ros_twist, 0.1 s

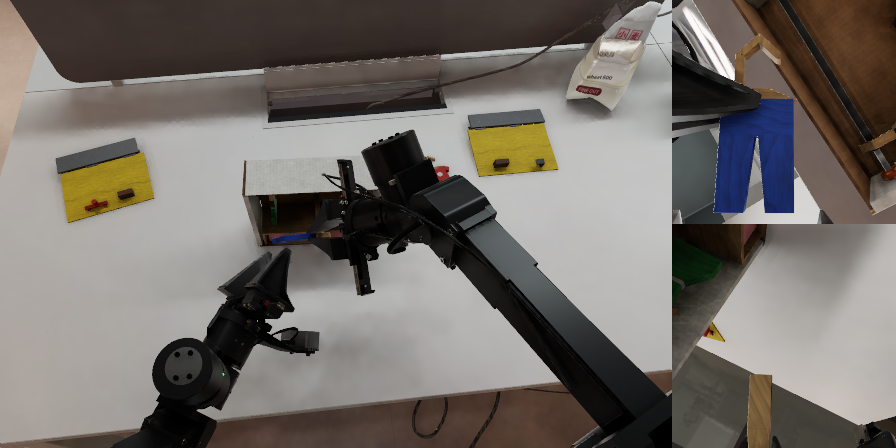R 474 14 171, 26 67 -70, -91 -7 -41, 7. L 438 70 178, 88 -48 3, 32 54 -78, 50. Camera 155 7 756, 50 -3 -87, -8 -100 0

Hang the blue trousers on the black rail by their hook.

right_twist: {linear: {x: 0.000, y: 0.000, z: 0.000}, angular: {x: 0.00, y: 0.00, z: 0.00}}
right_gripper: {position: 0.000}
left_twist: {linear: {x: -0.112, y: 0.076, z: -0.006}, angular: {x: 0.02, y: 0.05, z: -0.04}}
left_gripper: {position: 0.050}
